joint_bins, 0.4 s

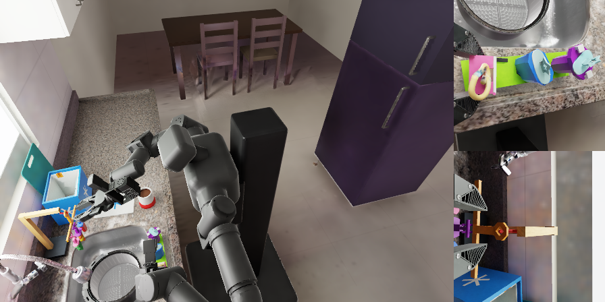R joints -46 -36 56 -130 -88 25 -90, 512 -73 230, 91 -3 -42, -3 -100 1, 46. L joints 62 87 41 -148 26 35 -47, 235 180 72, -4 -49 -87, -100 9 0, 47. Camera 96 690 1164, -19 -70 -69, -96 26 0

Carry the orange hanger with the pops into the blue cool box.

128 128 128 128 128 128 128 106 128 128 128 128 128 128 128 148
